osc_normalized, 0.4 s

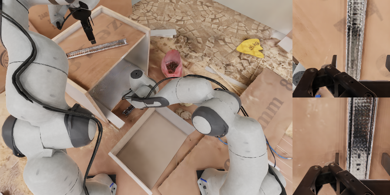R 548 97 10, 0 -1 -100, 72 69 0, 72. L 653 303 510, 6 -1 -100, 94 32 6, 81. Camera 87 81 984, 45 -4 -89, -5 -100 2

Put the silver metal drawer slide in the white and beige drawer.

[0.000, -0.004, 0.001, 0.000, 0.000, 0.000, -0.65, -0.010, 0.002, 0.001, 0.000, 0.000, 0.000, -0.83]
